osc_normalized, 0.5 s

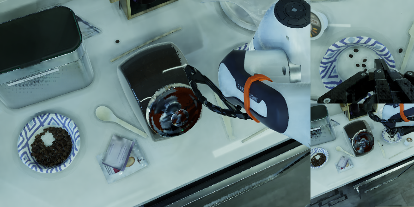R 524 23 81, 3 0 -100, -41 91 -1, 4. Camera 105 267 1118, 33 0 -94, -1 -100 0

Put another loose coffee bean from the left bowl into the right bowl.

[0.137, -0.061, -0.154, 0.007, 0.003, 0.004, 1.00]
